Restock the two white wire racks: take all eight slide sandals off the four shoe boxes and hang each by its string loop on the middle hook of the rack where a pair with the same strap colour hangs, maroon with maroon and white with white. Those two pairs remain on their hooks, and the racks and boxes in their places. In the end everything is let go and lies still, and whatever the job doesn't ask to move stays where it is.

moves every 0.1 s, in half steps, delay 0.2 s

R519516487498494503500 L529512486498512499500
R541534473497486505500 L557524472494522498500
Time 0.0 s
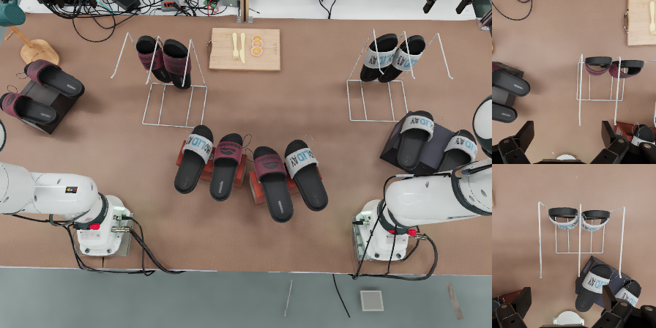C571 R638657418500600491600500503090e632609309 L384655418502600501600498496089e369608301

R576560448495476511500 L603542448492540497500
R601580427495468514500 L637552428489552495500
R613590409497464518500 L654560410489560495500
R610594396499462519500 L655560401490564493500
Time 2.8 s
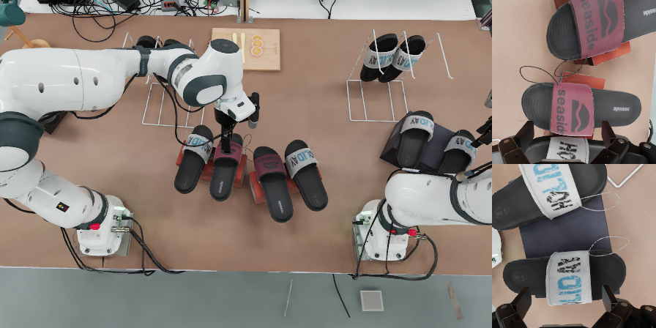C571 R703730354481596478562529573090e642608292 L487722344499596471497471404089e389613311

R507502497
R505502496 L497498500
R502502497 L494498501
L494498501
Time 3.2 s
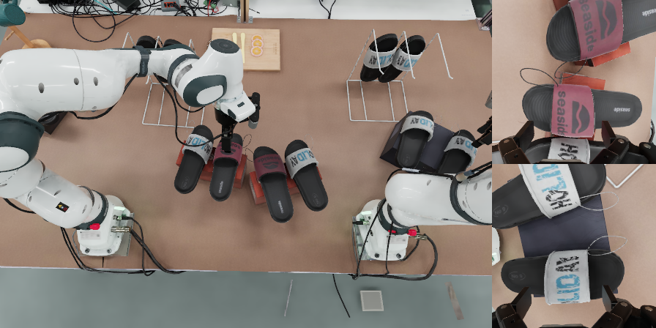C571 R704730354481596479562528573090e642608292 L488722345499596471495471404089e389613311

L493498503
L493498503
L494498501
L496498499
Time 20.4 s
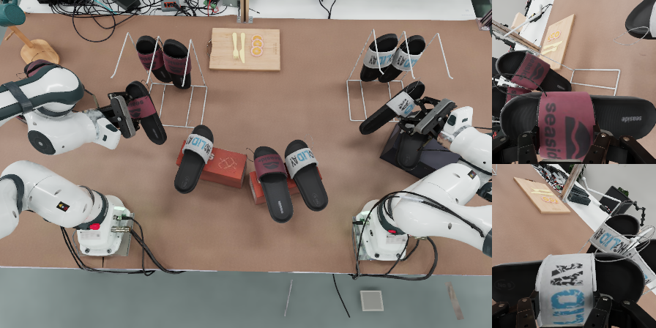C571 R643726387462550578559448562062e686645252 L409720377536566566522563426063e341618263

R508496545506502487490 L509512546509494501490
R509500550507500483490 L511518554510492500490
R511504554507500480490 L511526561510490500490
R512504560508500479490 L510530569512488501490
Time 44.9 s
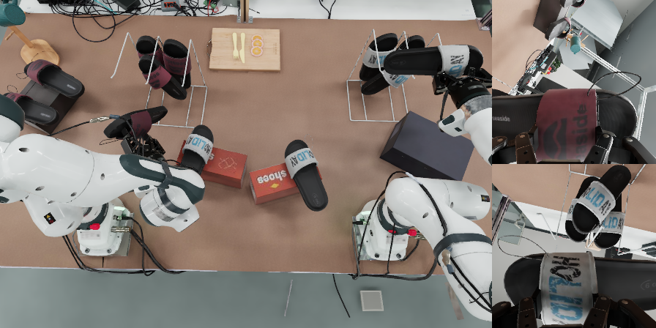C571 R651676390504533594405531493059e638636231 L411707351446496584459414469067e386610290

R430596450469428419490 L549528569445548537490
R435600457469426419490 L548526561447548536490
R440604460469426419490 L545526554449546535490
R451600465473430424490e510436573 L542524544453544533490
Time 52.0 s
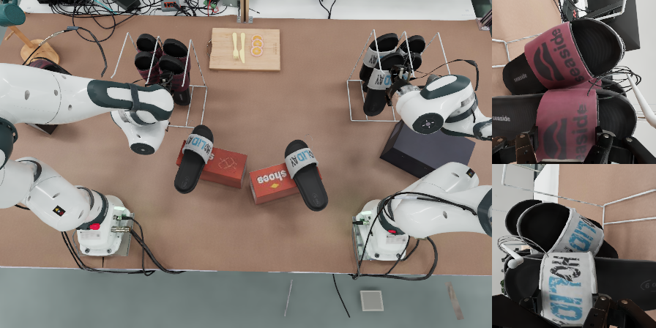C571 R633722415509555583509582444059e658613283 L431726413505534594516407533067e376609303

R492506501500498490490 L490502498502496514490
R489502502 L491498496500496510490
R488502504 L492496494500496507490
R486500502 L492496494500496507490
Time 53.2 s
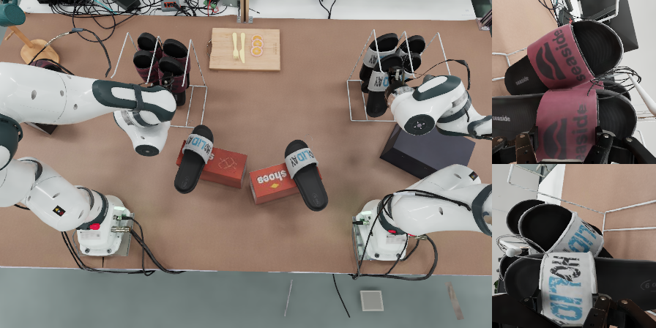C571 R633724415513555583516581444059e652610284 L429728413501533594524409532067e377609304

R496498502 L497498498
R496498502
R496498502
R496498502
R496498502
R498498503
R498498503
R498498503
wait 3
L501496498
L501496498
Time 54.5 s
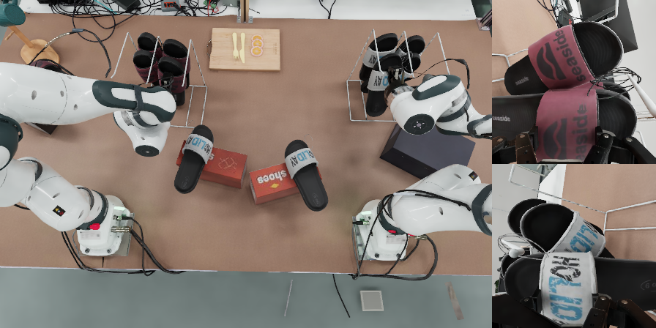C571 R632723415513555583516581444059e652610285 L429728412500533594525408532067e377609304

R500500497500500500527 L501496498500500500518
R501500498500500500527 L501496498500500500518
R501500498500500500527 L500496500500500500518
R501500498500500500521 L500498500498500499513
R504502498500500500508
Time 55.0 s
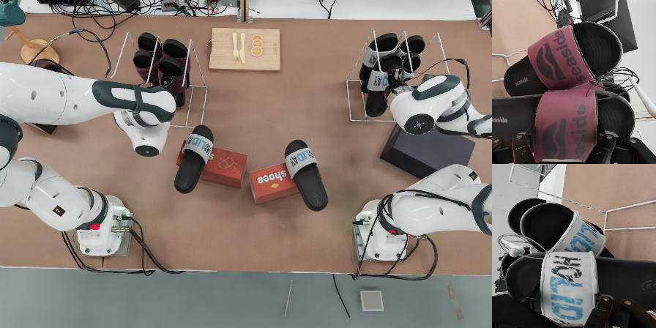C571 R632723415513555583517581444071e652610285 L429727413501533595525408532078e377609304

R504502498 L500506497
R504502498 L500510497
R504502498 L501508498
R504502498 L501508498
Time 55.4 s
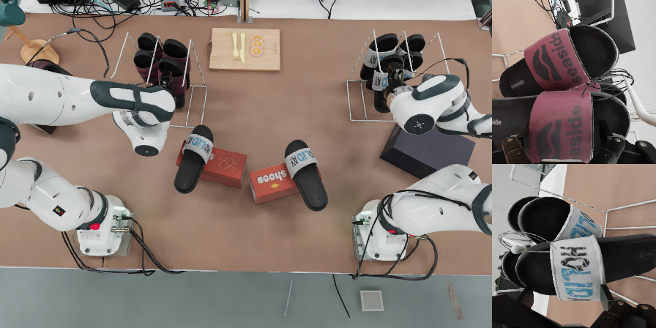C571 R631723416512555583517581444085e652610285 L429726413501532595524408531084e377609303

R504502498 L500506500
R504502498 L500504503
R504502498
R506498475 L498498482
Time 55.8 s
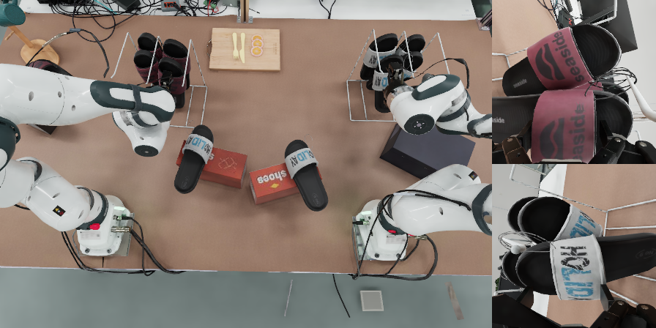C571 R631723416512555583517581444085e652610285 L429727412501533594524408532084e377609303

R505494452 L497494459
R505488413492496501500 L497490422497494500500
R504474383483490503500e462526349 L497482390497490500500
R498450364478490507500e393530319 L500472361497486500500
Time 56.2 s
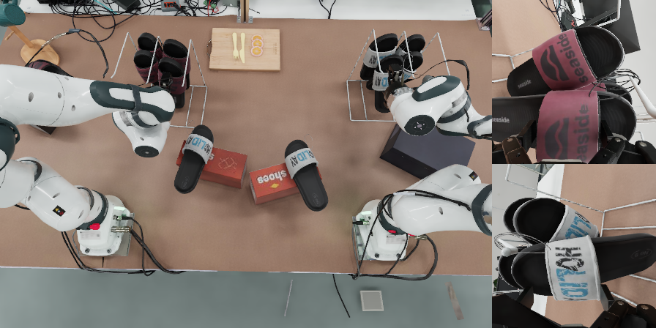C571 R632725413512556582517580442085e651611283 L428728410499535594524409534084e376609302

R497430356480492508500 L499468342497484500500
R470410425498508513500e312534365 L462460360504468491505
R442400488515524520500e335532408 L425456388512454484505
R414398542528538527500 L382452431520436475500
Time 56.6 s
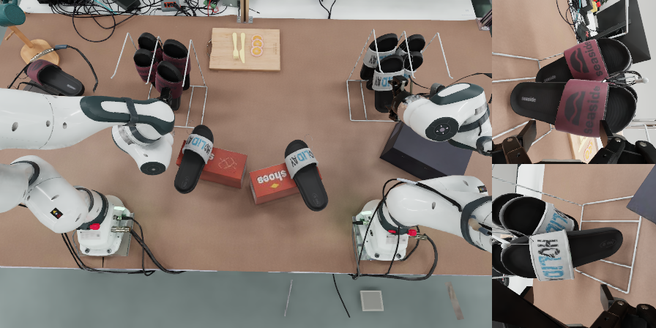C571 R631723399504567574516573434085e643612270 L428728393491541591520412542084e373608293

R393404572533546533500 L358456461525424468500
R383414579532554537500e365538476 L350458480529418462500
R388424575531560539500e406530478 L350460487532414461500
R394440560529568542500e446520484 L352460491532414461500
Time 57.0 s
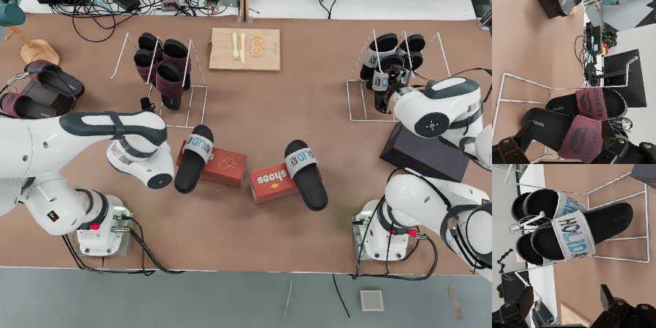C571 R619710400506562578495578438085e622614261 L414723379467539586499409541089e365608282

R392452546526574543500 L352460498532412461500
R385472521521576547500 L357456502534410463500
R379492505514574549500 L358452503533410464500
R380516489506572551500 L363454504534408465500
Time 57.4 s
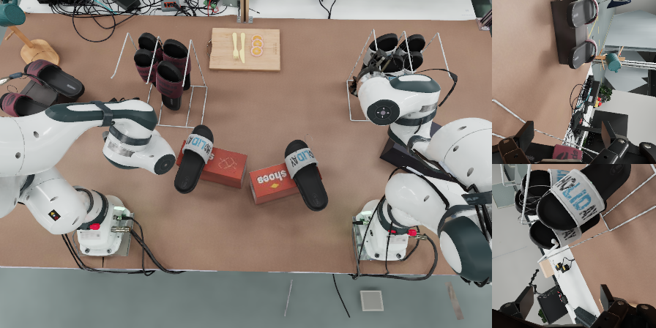C571 R601701411518554582460580456085e612617260 L391720376439538570467408521089e363609281

R382532483499572553500 L364456502533408467500
R383544471494574554500 L367458501535408468500
R383550461491574555500 L370460501534406470500
R383550451486576554500 L371464502534406473500
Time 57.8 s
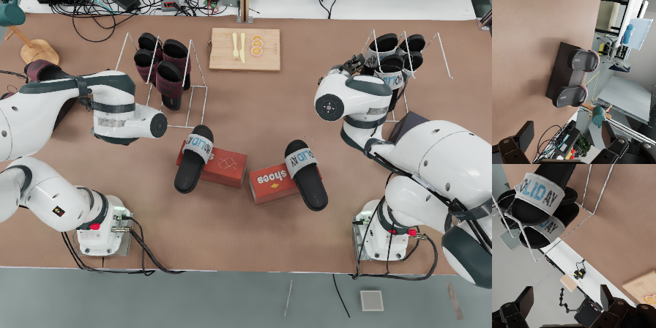C571 R582698410534552578429569485085e611616263 L370715376420543541449415488089e361609280

R383550444485576553500e502472660 L373468503534404473500
R380548437483578552500e514476688 L375476507533404474500
R377550428480578552500 L377482511531404478500
R372550422475578553500 L382492517529402479500e522492572
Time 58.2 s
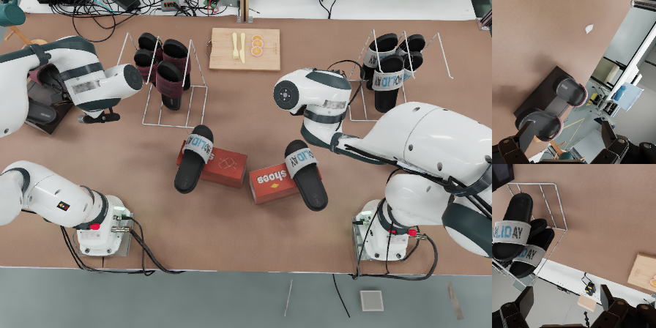C571 R562703401545564563412543519085e609612281 L347712375417556505450431448089e360609280

R366544420474578555500 L387502525527402482500
R362544422471578555500 L390512535528400485500
R359548415468578549500e482572693 L391522543525400486500
R358544410470576540500 L393528547524400487500
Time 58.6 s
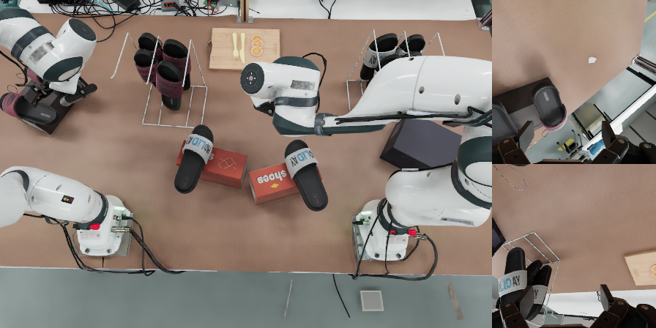C571 R544707391545578543417519552085e613612310 L329710375433571478471448419089e360609283

R356532399470576535500 L392530549521400488500
R354516392471576534500 L393532552520400489500
R354504395473576532500 L390532552520400489500
R353496399472574529500 L390534552520400489500
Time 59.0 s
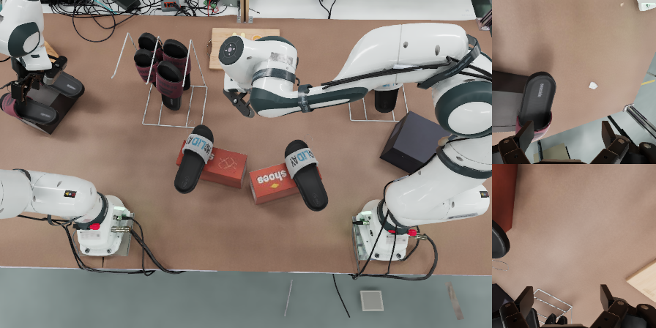C571 R525714383536591521437507577085e610621332 L316712378456582464503461408089e361608293

R351496402470574528500 L388536551519402491500
R347496404469572527500 L388536548519402491500
R340498407469572527500 L386538547517402490500
R340496411468570524500 L387540545515402489500
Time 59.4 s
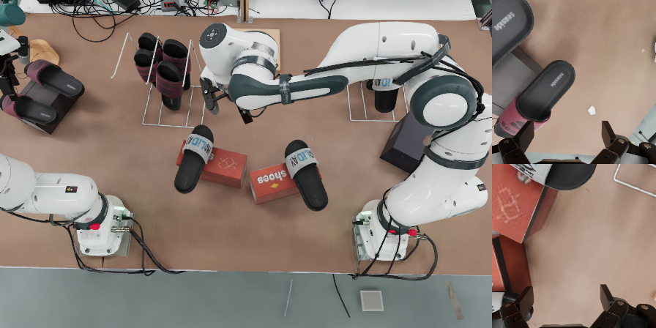C571 R500714370521598500475505597085e600629339 L300716384490593464548473416089e357610308

R341494413468568524500 L386542544514404488500
R352498418469562520500e432552496 L391544540512410486500
R363500423470556518500e437546492 L396546539509416487500
R394516435476542513500 L422564531504434491500
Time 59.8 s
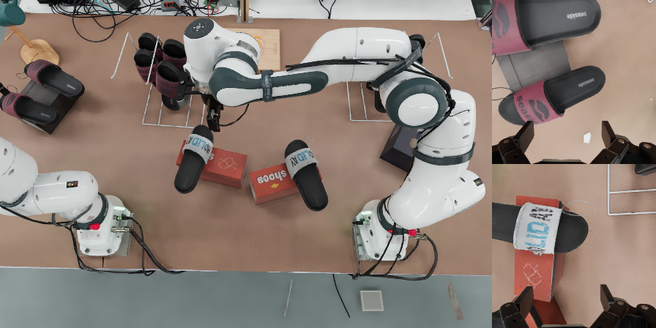C571 R479715361505599487507513599085e592636341 L287719390512597478576476440089e352613318

R421530442480530511500 L444582524497448493500
R451538451484516506500 L471586516492468497500
R474540460485506504500 L490584510488480499500
R490524466487502501500 L498562506488488499500
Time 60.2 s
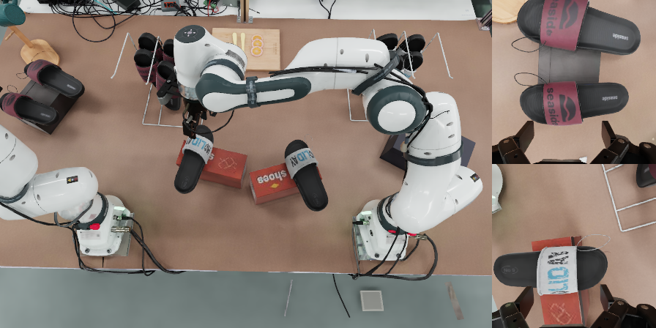C571 R461719354491597479533522592085e584643341 L273725394526597496591475468089e345619326

R496510468490500500500 L502542504488490499500
R499498467490498500500 L503528500488492499500
R499492467492498501500 L503522500488492499500
R499492467492496501500 L503522500488492499500
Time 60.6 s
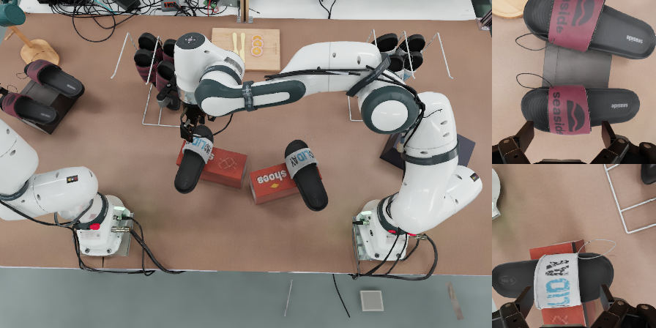C571 R459724354490597477535525590085e582645342 L272732395526596497592474472089e344621330

R500492466492496501500 L503522500488494499500
R501492471493496500500 L501520498490496500500
R503494478 L500516497491498499500
R505496489 L497508498493500500500
